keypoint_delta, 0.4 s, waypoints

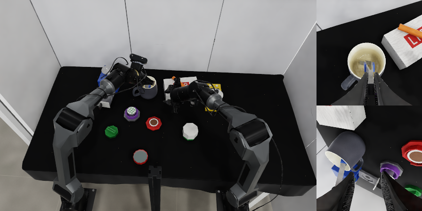R 38 828 633, -49 75 44, -8 46 -88, 34. L -64 807 716, 29 79 55, 90 -4 -42, 6. Camera 961, 0 81 58, 100 0 0

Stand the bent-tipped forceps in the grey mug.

R500500500500498504500502496 L499510507497499503508499498
